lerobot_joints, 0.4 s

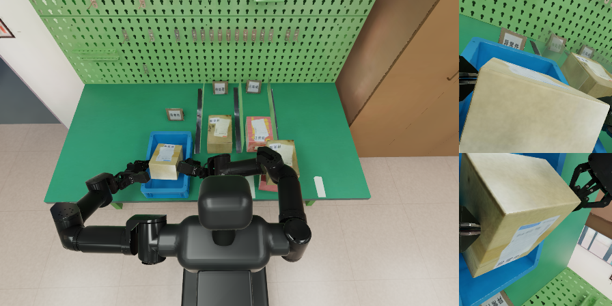R joints 105 -175 -66 -85 -61 14 -26, 467 225 132, 53 70 -48, 83 -30 48, 0. L joints -26 85 -66 -90 9 -21 4, 473 402 141, 78 -43 -46, -58 -21 -79, 0. Camera -170 -5 1337, 50 -2 -86, -1 -100 1
{"right_j1.pos": 105.1, "right_j2.pos": -175.2, "right_j3.pos": -66.0, "right_j4.pos": -85.0, "right_j5.pos": -61.4, "right_j6.pos": 14.4, "right_j7.pos": -26.0, "right_grip.pos": 0, "left_j1.pos": -26.2, "left_j2.pos": 84.5, "left_j3.pos": -65.9, "left_j4.pos": -89.9, "left_j5.pos": 8.5, "left_j6.pos": -21.3, "left_j7.pos": 3.7, "left_grip.pos": 0}

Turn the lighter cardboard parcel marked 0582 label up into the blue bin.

{"right_j1.pos": 109.7, "right_j2.pos": -174.3, "right_j3.pos": -69.7, "right_j4.pos": -86.4, "right_j5.pos": -58.7, "right_j6.pos": 16.7, "right_j7.pos": -25.0, "right_grip.pos": 0, "left_j1.pos": -24.9, "left_j2.pos": 85.9, "left_j3.pos": -67.2, "left_j4.pos": -92.0, "left_j5.pos": 9.5, "left_j6.pos": -21.2, "left_j7.pos": 3.2, "left_grip.pos": 0}
